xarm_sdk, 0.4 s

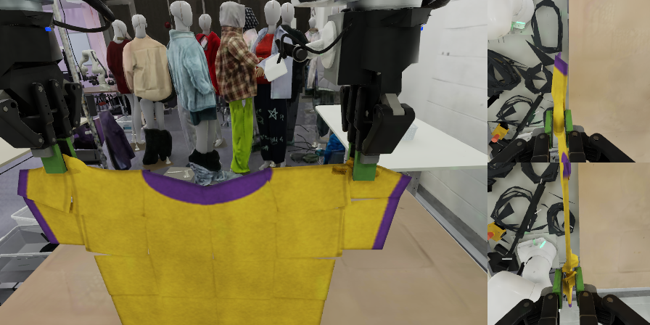R 165 -176 419, 0 0 -100, 100 -2 0, 12. L 173 190 439, 0 1 -100, 100 -3 0, 12. Camera -129 -52 567, 91 4 -42, 2 -100 -6
right.set_servo_cartesian([164.6, -176.2, 418.6, 179.8, -0.2, 88.6])
right.set_gripper_position(130)
left.set_servo_cartesian([172.9, 190.3, 439.4, 179.9, -0.8, 88.4])
left.set_gripper_position(123)

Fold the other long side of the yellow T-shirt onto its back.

right.set_servo_cartesian([170.6, -177.4, 419.0, 179.9, -0.2, 88.6])
right.set_gripper_position(3)
left.set_servo_cartesian([179.9, 190.2, 439.4, 179.7, 0.0, 88.4])
left.set_gripper_position(3)
